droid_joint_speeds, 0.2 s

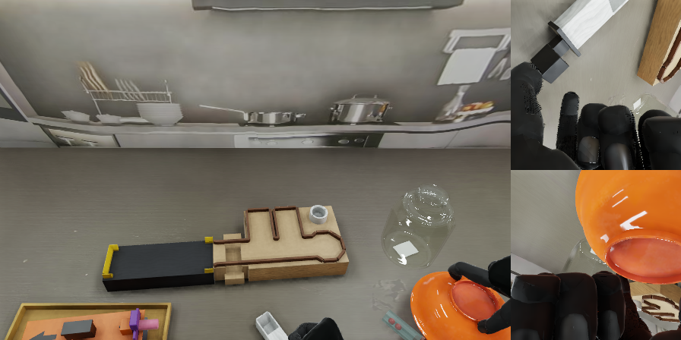R joints -126 -14 92 -99 -48 -9 -10, 388 -391 105, -1 23 -97, -99 -11 -2, 70, tips -43 -110 180, -41 -200 180, -13 -137 112, 2 -131 102, 13 -132 90. L joints 71 -68 -17 -108 102 -7 -39, 288 -103 60, 7 6 -100, 59 -81 -1, 38, tips -6 127 185, -5 179 183, 2 139 117, 13 138 107, 27 128 86. Camera 73 -8 682, 73 0 -68, 1 -100 1

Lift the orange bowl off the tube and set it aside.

[-0.06, 0.01, 0.13, 0.31, 0.08, -0.18, -0.15, 0.35, 0.000, 0.000, 0.000, 0.000, 0.000, 0.000, 0.000, 0.000, 0.000, 0.000, 0.000, 0.000, 0.000, 0.000, 0.000, 0.00, 0.00, 0.00, 0.00, 0.00, 0.00, 0.00, 0.61, 0.000, 0.000, 0.000, 0.000, 0.000, 0.000, 0.000, 0.000, 0.000, 0.000, 0.000, 0.000, 0.000, 0.000, 0.000]
